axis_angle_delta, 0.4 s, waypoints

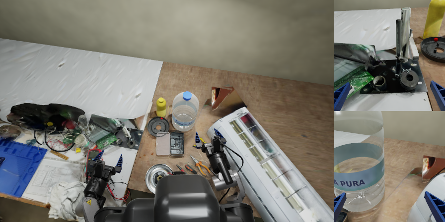R 440 -213 184, 96 16 -24, 16 -99 -1, 102. L 337 320 156, 93 -23 -27, -24 -97 0, 102. Camera 50 13 1150, 49 -1 -87, -3 -100 -1

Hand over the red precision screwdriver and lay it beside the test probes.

right position: -1.1 0.4 -0.4; rotation: 0.68 0.70 -0.19 12.6
left position: -0.2 -0.8 0.8; rotation: 0.39 0.43 -0.81 6.3; gripper: 4.7
